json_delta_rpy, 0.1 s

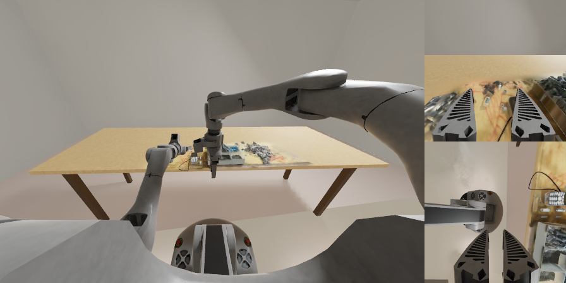R 240 7 95, 0 0 -100, 99 11 0, 41. L 510 224 92, 89 -1 -45, -1 -100 1, 119. Base. Camera -244 23 554, 88 -2 -48, -2 -100 1

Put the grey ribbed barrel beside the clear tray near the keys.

{"right": {"grip": 0.35}, "base": {"forward": 4.9, "left": 1.5, "turn_left": 0.0}}
